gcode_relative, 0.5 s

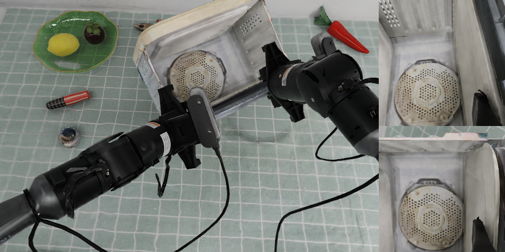R 392 -117 244, 57 14 -81, -69 -45 -57, 25. L 313 13 241, 67 -50 -55, -74 -38 -56, 25. Camera 4 18 759, 48 3 -87, 6 -100 0

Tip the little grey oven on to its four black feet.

T1 G91 G1 X28.2 Y45.2 Z-1.6 A-0.6 B-1.6 C11.1 S1.0
T2 G91 G1 X2.9 Y25.7 Z-1.2 A-0.4 B-1.3 C12.0 S1.7
